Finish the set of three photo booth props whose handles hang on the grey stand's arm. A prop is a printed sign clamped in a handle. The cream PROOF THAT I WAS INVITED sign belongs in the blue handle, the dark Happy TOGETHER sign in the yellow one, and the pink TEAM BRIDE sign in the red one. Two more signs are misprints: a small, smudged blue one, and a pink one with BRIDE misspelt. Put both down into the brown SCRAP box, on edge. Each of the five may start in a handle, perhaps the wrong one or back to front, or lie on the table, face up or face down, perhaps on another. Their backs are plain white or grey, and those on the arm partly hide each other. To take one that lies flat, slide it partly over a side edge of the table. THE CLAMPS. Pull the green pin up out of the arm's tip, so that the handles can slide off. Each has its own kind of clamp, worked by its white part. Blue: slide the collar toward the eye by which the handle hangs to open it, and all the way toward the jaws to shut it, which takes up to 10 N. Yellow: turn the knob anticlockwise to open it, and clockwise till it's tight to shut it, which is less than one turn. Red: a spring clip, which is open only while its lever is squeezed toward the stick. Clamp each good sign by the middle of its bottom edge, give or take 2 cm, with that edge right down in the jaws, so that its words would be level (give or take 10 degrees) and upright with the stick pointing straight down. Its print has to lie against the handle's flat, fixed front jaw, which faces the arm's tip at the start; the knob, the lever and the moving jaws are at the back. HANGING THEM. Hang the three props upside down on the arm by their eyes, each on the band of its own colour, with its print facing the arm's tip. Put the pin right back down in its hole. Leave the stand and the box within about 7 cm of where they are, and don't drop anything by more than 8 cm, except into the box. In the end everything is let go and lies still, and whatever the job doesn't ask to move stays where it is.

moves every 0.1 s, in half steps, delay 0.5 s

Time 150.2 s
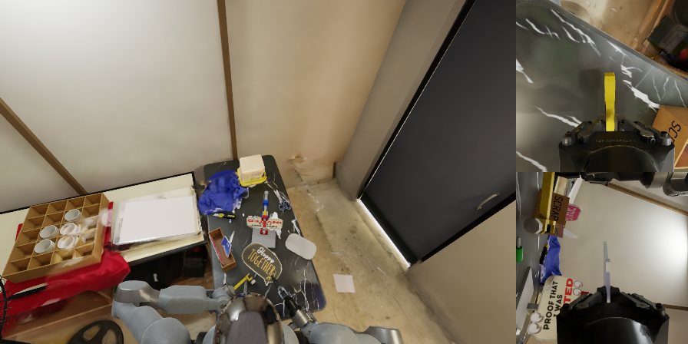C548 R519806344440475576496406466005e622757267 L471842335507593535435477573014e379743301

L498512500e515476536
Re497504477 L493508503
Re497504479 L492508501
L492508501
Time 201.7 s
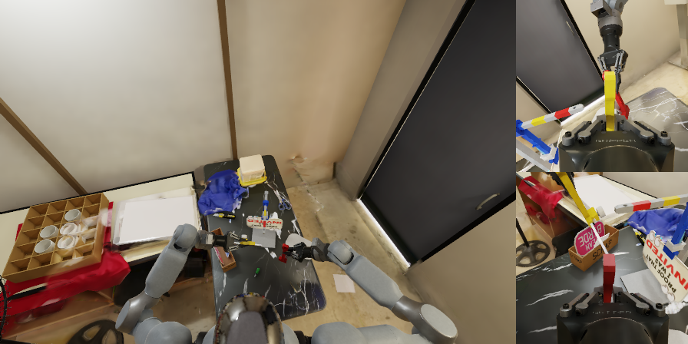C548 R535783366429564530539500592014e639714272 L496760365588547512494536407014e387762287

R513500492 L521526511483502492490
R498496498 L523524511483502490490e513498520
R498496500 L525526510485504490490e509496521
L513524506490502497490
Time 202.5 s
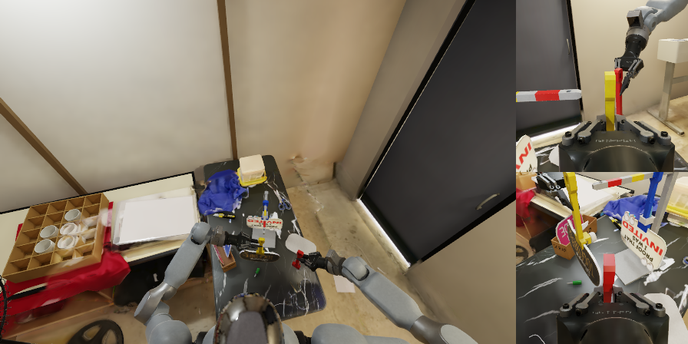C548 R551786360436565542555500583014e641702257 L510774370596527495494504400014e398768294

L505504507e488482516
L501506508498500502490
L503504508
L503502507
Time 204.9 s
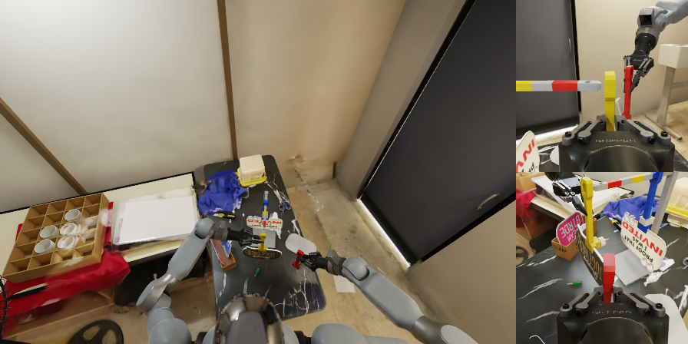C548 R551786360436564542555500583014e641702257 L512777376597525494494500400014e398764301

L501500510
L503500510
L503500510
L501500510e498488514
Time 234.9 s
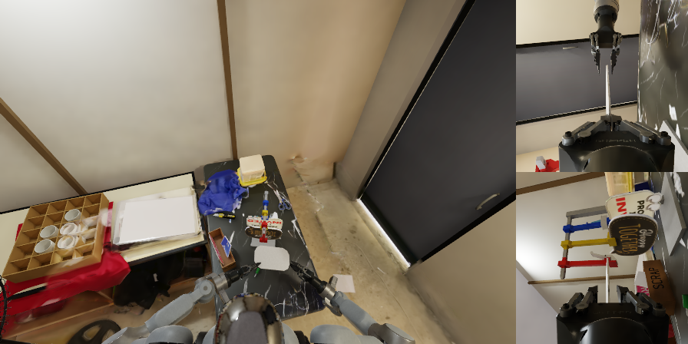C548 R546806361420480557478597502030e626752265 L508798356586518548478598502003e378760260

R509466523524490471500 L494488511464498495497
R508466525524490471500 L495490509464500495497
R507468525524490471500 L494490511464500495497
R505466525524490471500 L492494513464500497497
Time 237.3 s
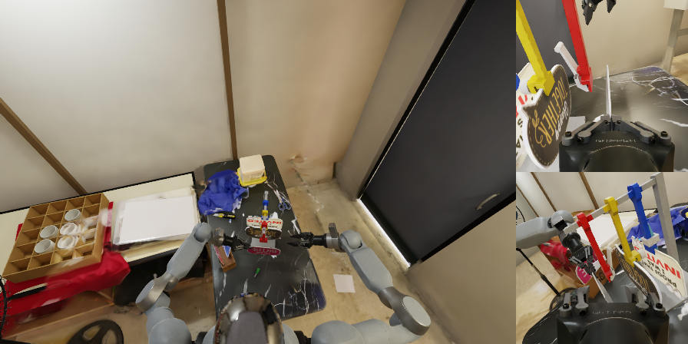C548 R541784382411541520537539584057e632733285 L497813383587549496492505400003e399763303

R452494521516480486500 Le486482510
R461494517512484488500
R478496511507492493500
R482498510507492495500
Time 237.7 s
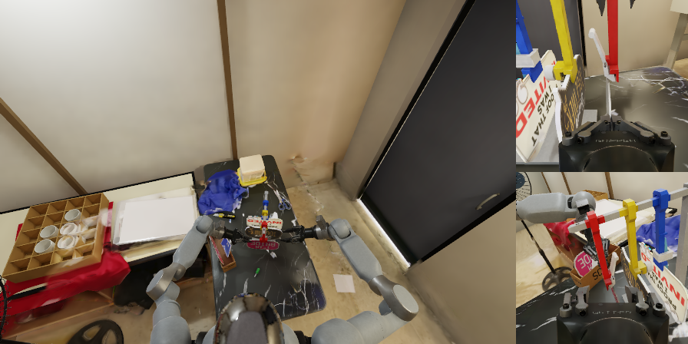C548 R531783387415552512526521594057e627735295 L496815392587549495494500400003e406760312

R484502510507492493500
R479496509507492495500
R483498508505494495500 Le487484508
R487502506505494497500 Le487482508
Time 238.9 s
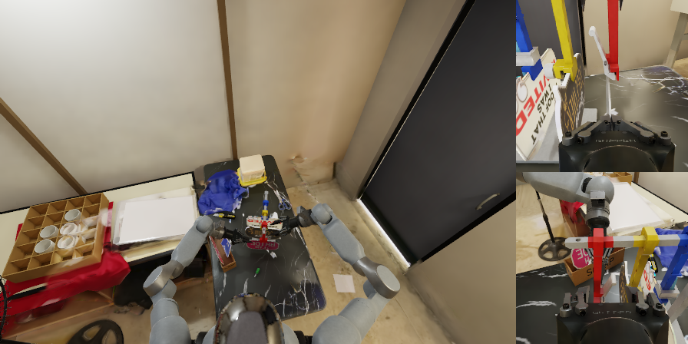C548 R518781394423563505508501600057e618733311 L496816392587549494494500400003e403757314

hold
hold
hold
hold
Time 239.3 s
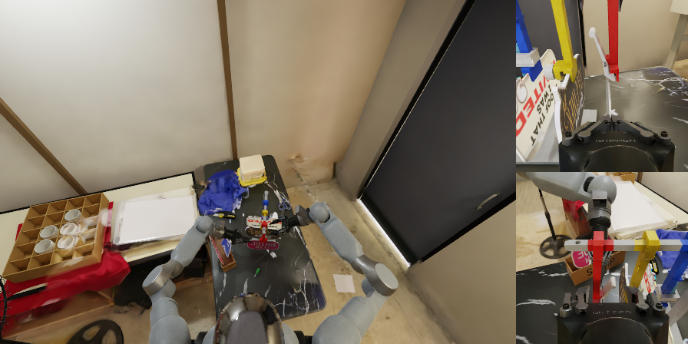C548 R517781395423564504506500600057e617733313 L497815392587549494494499400003e402756314

hold
hold
R478518499
R460534498
R457536492
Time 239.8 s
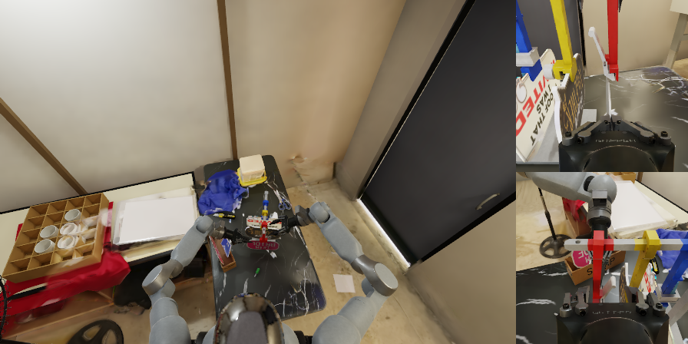C548 R517781395424564504506500600057e616733313 L497815392587549494494500400003e402756314

R468528495
R474524500
R478522499
R482518499
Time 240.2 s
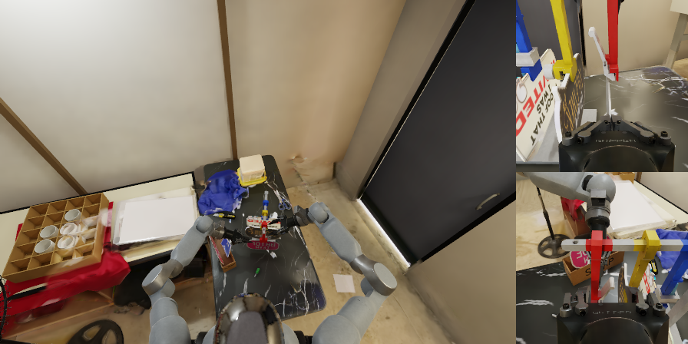C548 R514783395424564505506500600057e615734314 L497815392587549494494500400003e402755314

R488512500
R493506503500502500487
R499504508500502500487
R501502504500500500484
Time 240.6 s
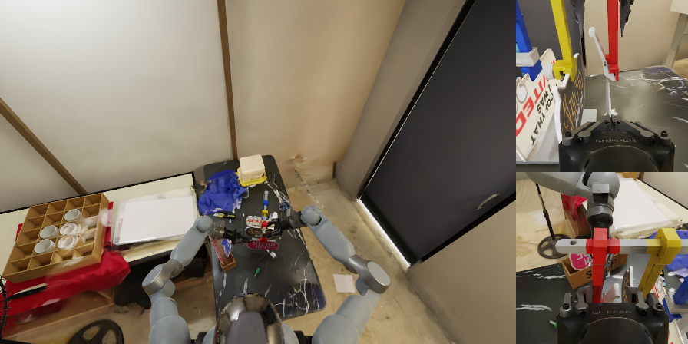C548 R507789395423564504506500600057e612737316 L497815392587549494494500400003e402755314

R500500500500500500491
R501498496500500500489
R501498494500500500491
R501500492500500500487
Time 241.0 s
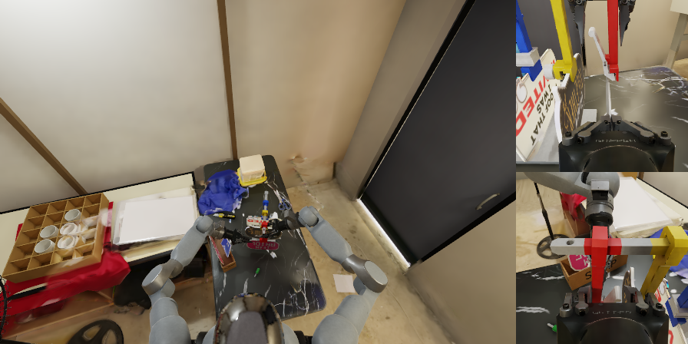C548 R505791395424564505506500600050e611738316 L497815392587549494494500400003e402755314

R501500492500500500490
R501500492500502500486
R501500492500502500490
R501500494500500500472
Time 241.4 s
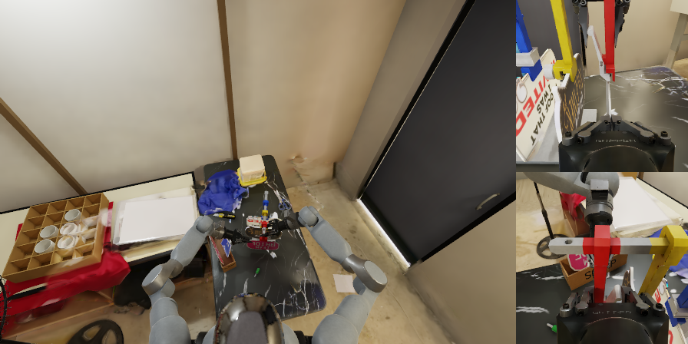C548 R505791395424564505506500600038e611738316 L497815392587549494494500400003e402755314

R500500498498500500475
R500500498498500500477
R500500500500500500477
R500500500500500500477
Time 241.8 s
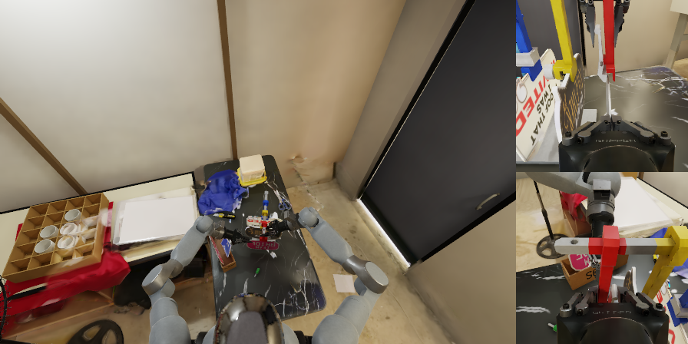C548 R505791394424564505506499600027e611738316 L497815392587549494494500400003e402755314

hold
hold
hold
hold
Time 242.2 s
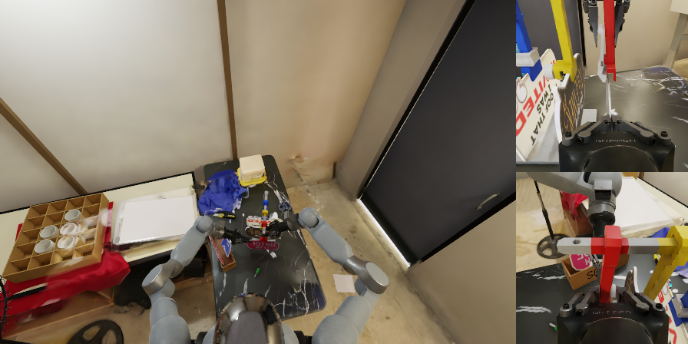C548 R505791393424564505506499600025e612738315 L497815392587549494494500400003e402755314

L500496498501500496497
L503492496501500492497
L501492496499500492497
L500492498
L500490500
L500488498
L500490500e491486507
L500490500e491484509
L498492500
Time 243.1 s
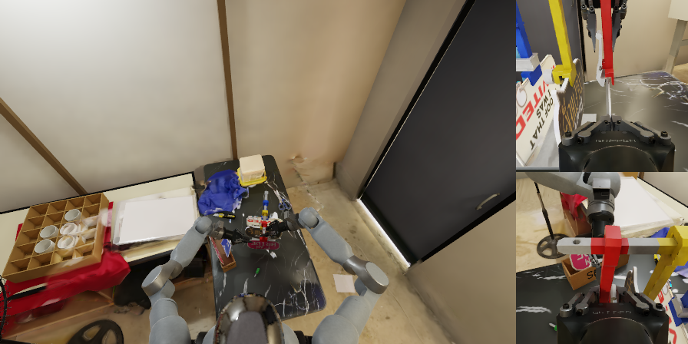C548 R505791393424564505506499600025e612738315 L497814392589545494494500400003e402756314

L500490498
L500492500
hold
hold
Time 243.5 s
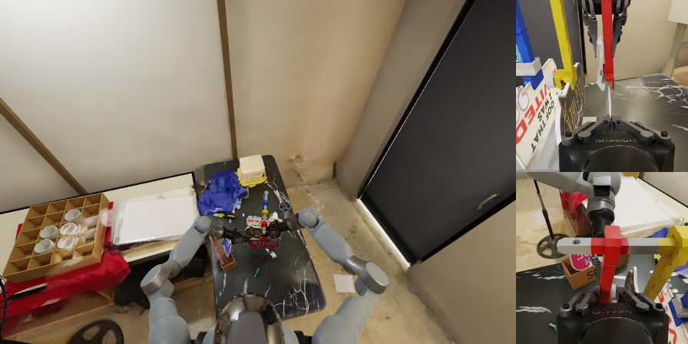C548 R505791393424564505506499600025e612738315 L497812392589545494494500400003e401755314

hold
hold
hold
L500498500
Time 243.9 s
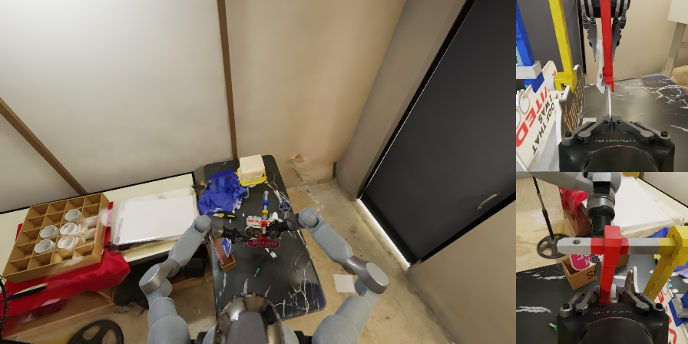C548 R505791393424564505506499600025e612738315 L497810392589545494494500400003e399753314

L500496498
L500494498
L500494500
hold
L500496500e493488507
L500494500e493486507
L500500500
L500500500
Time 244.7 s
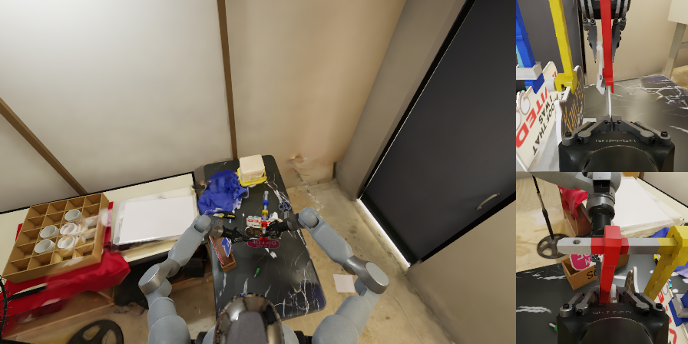C548 R505791393424564505506499600025e612738315 L497809391589545494494500400003e399753314

hold
hold
R500500500500500500507
hold
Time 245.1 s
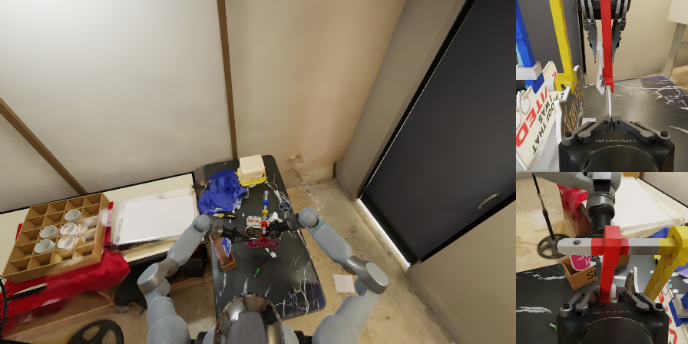C548 R505791393424564505506500600025e612738315 L497809391589545494494500400003e398752315

hold
hold
hold
R502500502500500500514
R501500506
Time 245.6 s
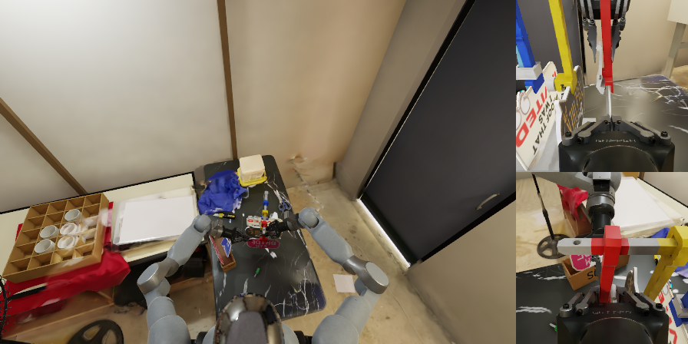C548 R505791393424564505506500600025e612738315 L496809391589545494494500400003e398752314

R501500508
R499500508500500500496
R499498506500500500504
R499498504
R497498504500500502516
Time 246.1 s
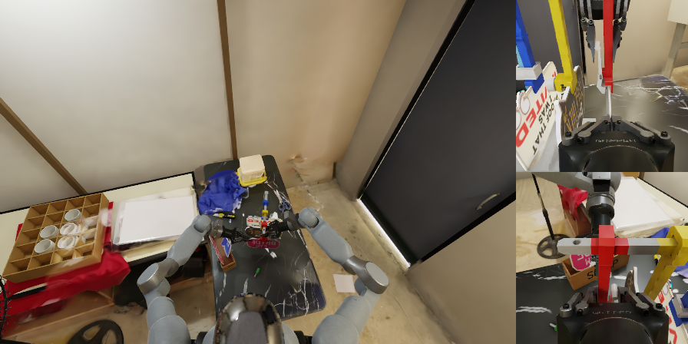C548 R505791394424564505506500600033e612738315 L497809391589545494494500400003e398752314

R498498502500500502513
R498496500500500502509
R498496498
hold
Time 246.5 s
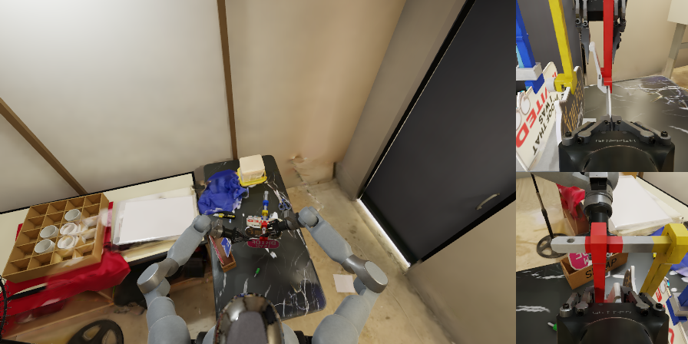C548 R505791395424565505507500600039e611738316 L497809391589545494494500400003e398752314

hold
hold
hold
hold
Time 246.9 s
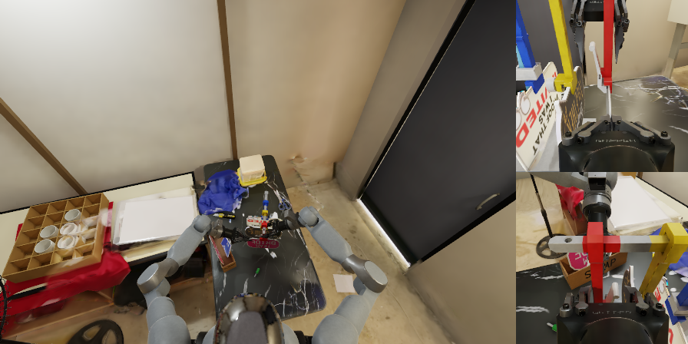C548 R505791395424564505507500600052e611738316 L497809391589545494494500400003e398752314

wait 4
R522480499 L500500500500500500523
R545462498 L500500500500500500523
R558450502 L500500500500500500519
R538466501 L500502498498500502506
R538490485502506502500
R550506465503510507500
R556512462501510506500
R546518458501510506500 L474488500
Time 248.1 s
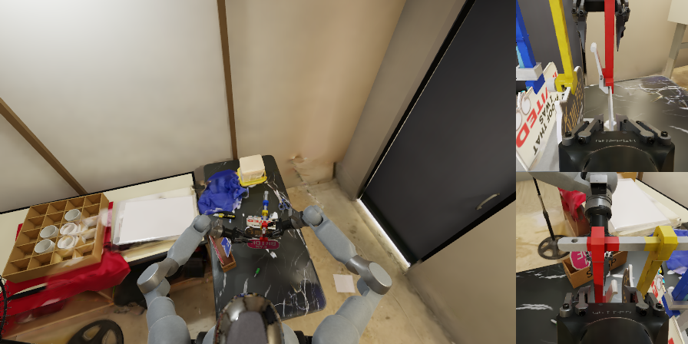C548 R511786394423564505507500600053e614736314 L497809391589545494494500400022e398752314

R543524456503512508500 L447474503e468474495
R550534449501514508500e539502413 L430464510e461468492
R533524464499510504500e523504441 L455478506
R531522464499510506500 L472486498500496502506
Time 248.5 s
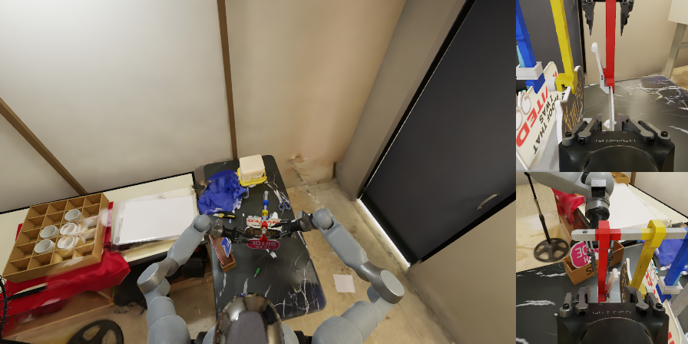C548 R520784391422561510512499599053e622734305 L496809392589545494494499400025e397751315

R536520459503512508500 L473486492497492504506
R552536449501514506500 L465486493497490506505
R531524464499508504500 L483488493499494504500
R533524464499510504500 L500498488497490506500
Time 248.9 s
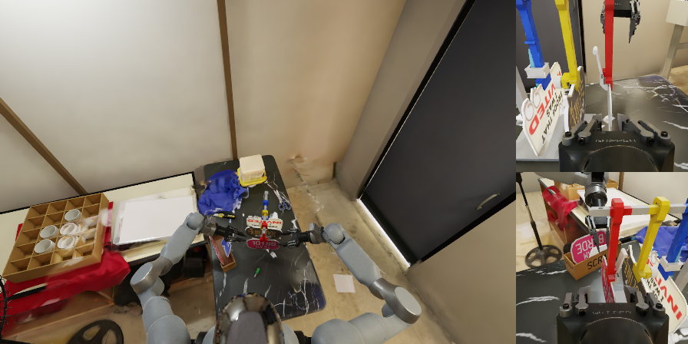C548 R530788383420557518521498598053e630733290 L487804392589546494494499400025e392747313

R540524459503514508500 L507506481493484509500
R552538447501514508500 L508506471492484511500e466486469
R532528462497508506500 L509500479497490508500e478486483
R532526462497508504500 L509504477495490509500
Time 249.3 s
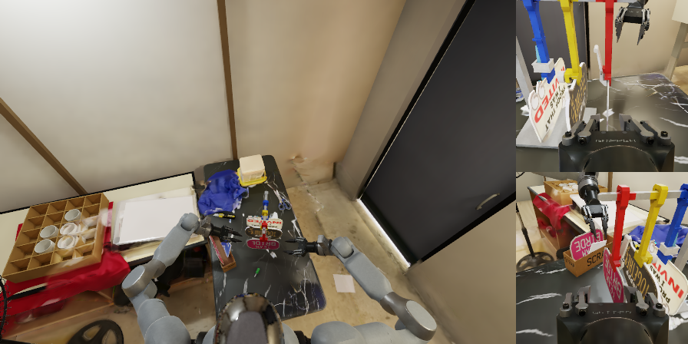C548 R537793376419552526529498596053e635729278 L481802391588548498499498400031e387745309

R540524459503512508500 L509508477492484511500
R552538447499514508500 L512508469492482513500
R534530462497510504500 L511504477495490507500
R516516484 L514504474495486509500
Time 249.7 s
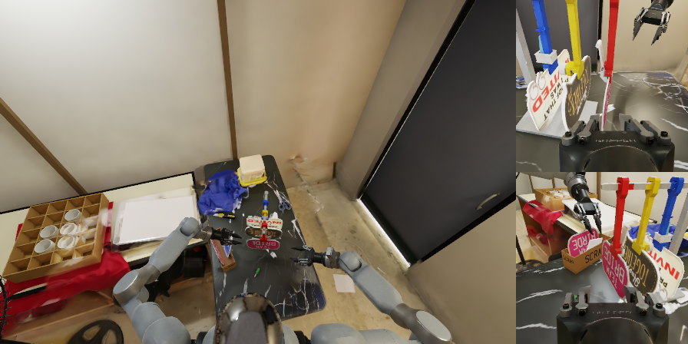C548 R545797368418547534537498593053e638722269 L482803388584554505509494401031e381743304

R501504496 L510512469491474519500
L521512452489472521500
L525510453489474519500
L523516453490474517500
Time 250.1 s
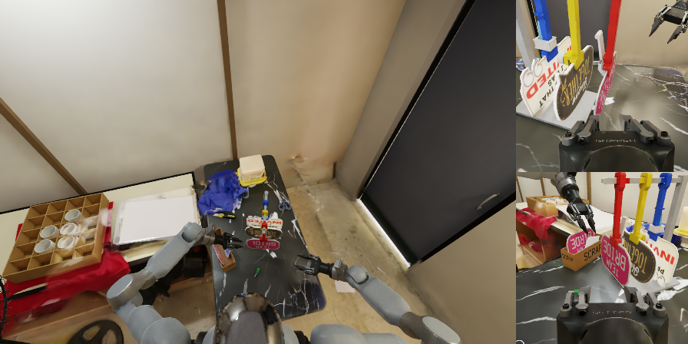C548 R552801361419542541545499589053e640716264 L483805383579561510521490403031e378742300

L521520454491472519500
L517532454491472523500e504424559
L521534454491474521500e522460558
L526540457491474519500
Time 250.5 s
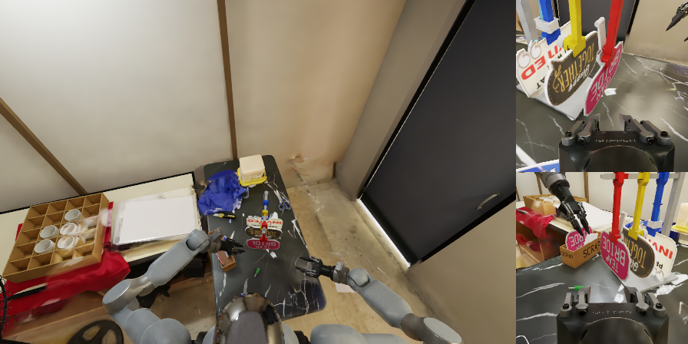C548 R554802360419542542546500589053e640715263 L486808377567571520541487410031e375741297

L530546460491472519500
L533554464494472515500
L534552475498476512500e556530544
L525548479499480510500e552512546
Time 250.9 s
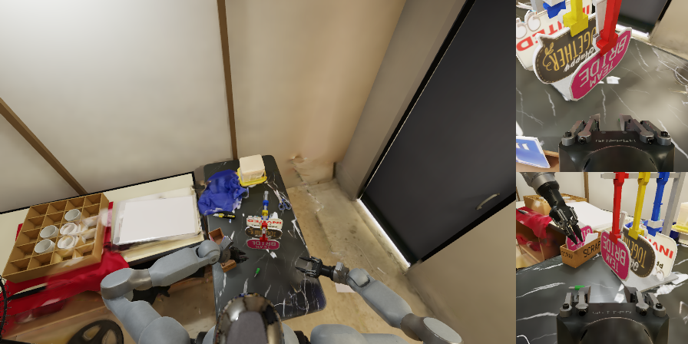C548 R554802360419542542546500589053e640715263 L490813370552581528562487423031e375731305

L516540490499484510500
L511534493499486508500
L509530493499490506500
L507526493499492504500e525500520
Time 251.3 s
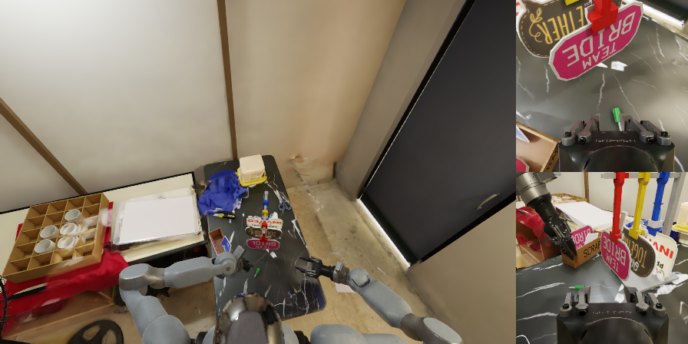C548 R553802360419542542546500589053e640715263 L496823363535588533578492438031e384737313

L505520497499492504500e523492523
L502514500501494504500
L500512500499496504500
L501514496499496504500
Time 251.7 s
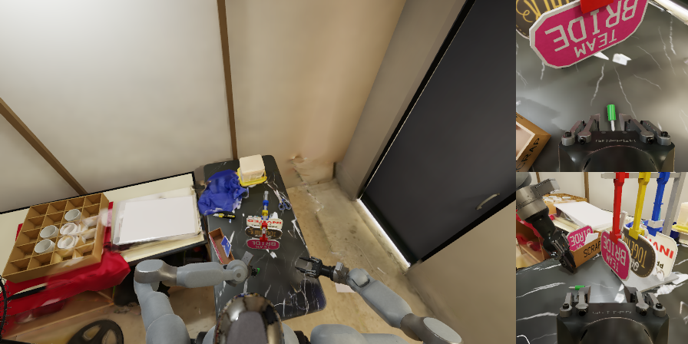C548 R553802360419542542546500589053e640715263 L500830360526590536585496447031e393740319

L502512498
L503512496500496502500e515500510
L500510500e512496512
L498506502
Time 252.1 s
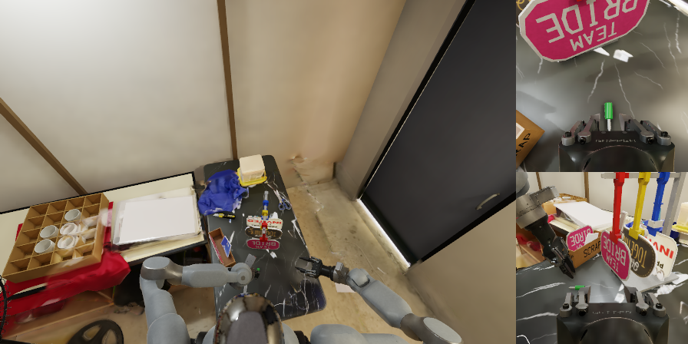C548 R553802360419542542546500589053e640715263 L502834359523590537587498452031e397741322

L495502503
L497500504
hold
hold
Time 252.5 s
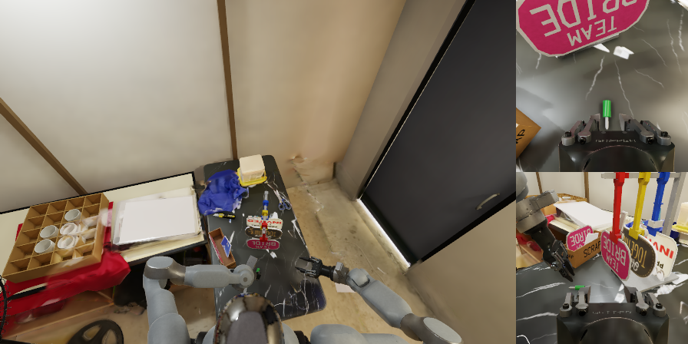C548 R553802360419542542546500589053e640715263 L503836358521590537589499454031e400742323

hold
L501518510
L503534519
L504538517
L502530514
L501520510
L501518506
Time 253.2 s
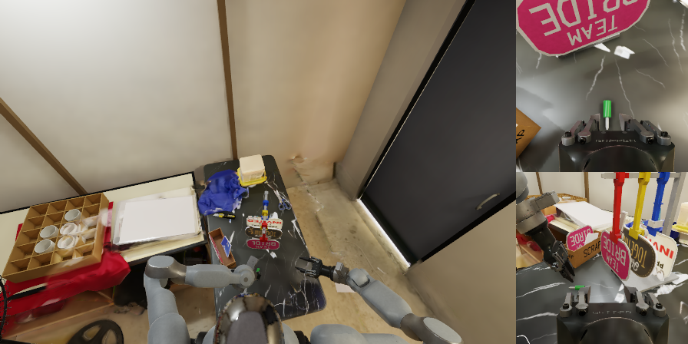C548 R553802360419542542546500589053e640715263 L503837359520590538589499454031e401742324

L503516505
L504516503
L501514504
L502512502
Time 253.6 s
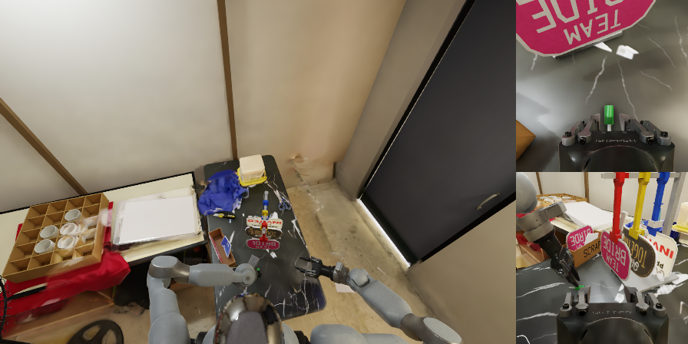C548 R553802360419542542546500589053e640715263 L503843362520590538589499454031e403743324

L503512505
L503512505
L502510500
L500504500500500502469
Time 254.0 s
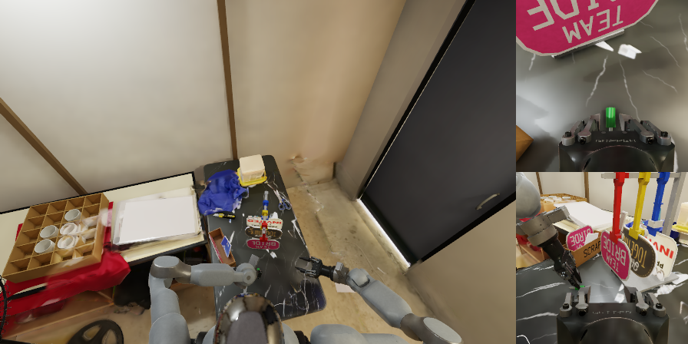C548 R553803360419542542546500589053e640715263 L504846363520590538589499454031e404744324

L502502498500500500469e505494507
L502500498500500500479
L500500500500500500486
L500500498500500500486
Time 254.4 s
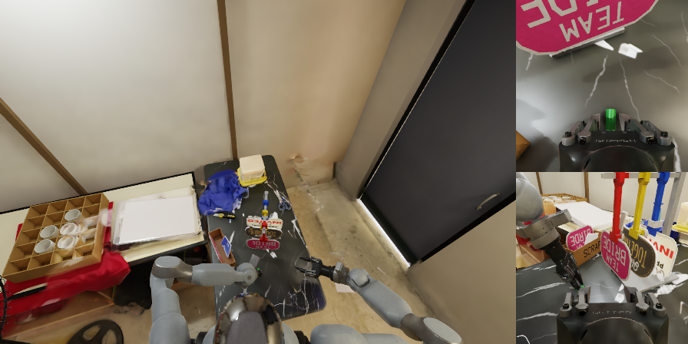C548 R553803360419542542546500589053e640715263 L504848364520591538589499454031e405745325

L500500500500500500486
hold
hold
hold
